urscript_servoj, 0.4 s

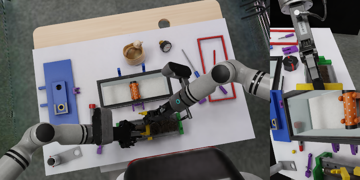R joints 37 95 -145 -71 107 52 18, 194 -19 118, -25 64 -73, -12 -77 -63, 7. L joints -15 -94 140 81 -104 -47 91, 162 26 123, -12 -76 -63, -99 10 7, 17. Camera 155 35 984, 18 -3 -98, -17 -98 0
servoj([0.6458, 1.6638, -2.5363, -1.2358, 1.8589, 0.9034, 0.3228]) # right
rq_move(226) # right
servoj([-0.2593, -1.6354, 2.4415, 1.4145, -1.8076, -0.8202, 1.5848]) # left
rq_move(188) # left

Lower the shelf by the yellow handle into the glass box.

servoj([0.8677, 1.6323, -2.6949, -1.3975, 1.6519, 0.8692, 0.8120]) # right
rq_move(255) # right
servoj([-0.5442, -1.5359, 2.5290, 1.5545, -1.5725, -0.9160, 1.5596]) # left
rq_move(191) # left
